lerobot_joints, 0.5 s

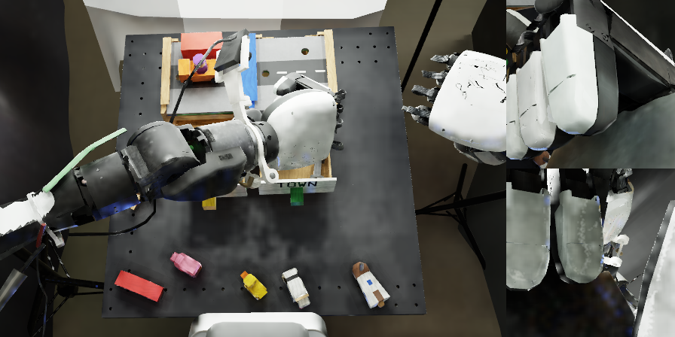R joints 15 -31 55 -129 47 31, 412 -217 209, -12 31 -94, -51 -84 -21, 28, tips 39 99 68, 41 46 73, 22 74 4, 36 74 -10, 49 73 -28. L joints 6 -71 55 -6 18 133, 466 -15 156, 47 11 -88, 21 -98 -2, 46, tips 24 -107 85, 23 -34 87, 23 -73 23, 39 -70 12, 57 -68 2. Camera 129 -10 839, 35 4 -94, 0 -100 -5
{"right_j1.pos": 14.5, "right_j2.pos": -31.0, "right_j3.pos": 55.3, "right_j4.pos": -129.4, "right_j5.pos": 46.9, "right_j6.pos": 31.4, "right_grip.pos": 30, "right_thumb_x.pos": 38.9, "right_thumb_y.pos": 98.9, "right_thumb_z.pos": 67.8, "right_index_x.pos": 41.2, "right_index_y.pos": 45.5, "right_index_z.pos": 73.4, "right_middle_x.pos": 22.2, "right_middle_y.pos": 74.2, "right_middle_z.pos": 4.0, "right_ring_x.pos": 36.2, "right_ring_y.pos": 73.5, "right_ring_z.pos": -10.5, "right_little_x.pos": 48.7, "right_little_y.pos": 72.9, "right_little_z.pos": -27.9, "left_j1.pos": 5.7, "left_j2.pos": -70.8, "left_j3.pos": 54.6, "left_j4.pos": -6.0, "left_j5.pos": 17.5, "left_j6.pos": 132.7, "left_grip.pos": 49, "left_thumb_x.pos": 24.1, "left_thumb_y.pos": -106.6, "left_thumb_z.pos": 85.1, "left_index_x.pos": 22.6, "left_index_y.pos": -34.1, "left_index_z.pos": 87.2, "left_middle_x.pos": 23.3, "left_middle_y.pos": -72.7, "left_middle_z.pos": 22.9, "left_ring_x.pos": 39.5, "left_ring_y.pos": -70.1, "left_ring_z.pos": 12.5, "left_little_x.pos": 56.8, "left_little_y.pos": -67.5, "left_little_z.pos": 2.1}

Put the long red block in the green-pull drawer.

{"right_j1.pos": 14.5, "right_j2.pos": -31.0, "right_j3.pos": 55.3, "right_j4.pos": -129.4, "right_j5.pos": 46.9, "right_j6.pos": 31.4, "right_grip.pos": 37, "right_thumb_x.pos": 38.9, "right_thumb_y.pos": 98.5, "right_thumb_z.pos": 67.7, "right_index_x.pos": 41.2, "right_index_y.pos": 46.3, "right_index_z.pos": 73.1, "right_middle_x.pos": 22.2, "right_middle_y.pos": 74.2, "right_middle_z.pos": 4.0, "right_ring_x.pos": 36.2, "right_ring_y.pos": 73.5, "right_ring_z.pos": -10.5, "right_little_x.pos": 48.7, "right_little_y.pos": 72.9, "right_little_z.pos": -27.9, "left_j1.pos": 9.8, "left_j2.pos": -58.2, "left_j3.pos": 54.0, "left_j4.pos": 34.0, "left_j5.pos": -17.3, "left_j6.pos": 92.6, "left_grip.pos": 79, "left_thumb_x.pos": 23.1, "left_thumb_y.pos": -115.9, "left_thumb_z.pos": 85.8, "left_index_x.pos": 21.1, "left_index_y.pos": -25.1, "left_index_z.pos": 88.5, "left_middle_x.pos": 23.3, "left_middle_y.pos": -72.7, "left_middle_z.pos": 22.9, "left_ring_x.pos": 39.5, "left_ring_y.pos": -70.1, "left_ring_z.pos": 12.5, "left_little_x.pos": 56.8, "left_little_y.pos": -67.5, "left_little_z.pos": 2.1}
